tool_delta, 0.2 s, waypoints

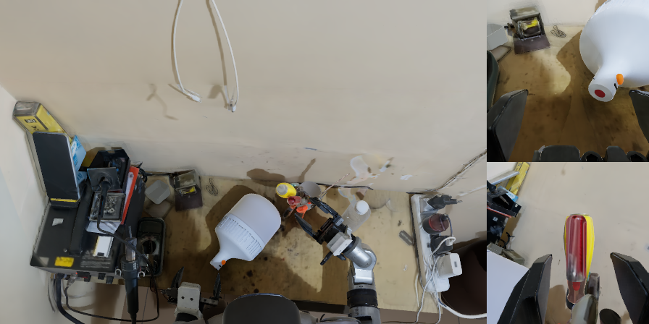R 145 920 269, -77 -29 58, 64 -46 62, 47. L -103 1022 137, 19 38 91, 98 0 -20, 81. Camera 1117, 0 92 39, 100 0 0

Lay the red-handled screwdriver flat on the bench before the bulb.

R496496506502498501499 L500500500
